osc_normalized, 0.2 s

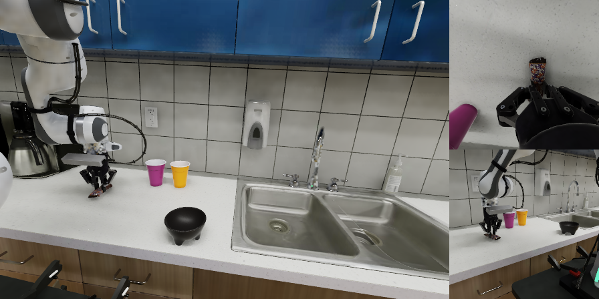R 537 244 16, -1 -1 -100, -23 97 0, 24. Camera -86 -359 390, 97 13 -23, 14 -99 7

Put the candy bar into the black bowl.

[-0.015, -0.045, 0.159, 0.000, 0.000, 0.000, 1.00]
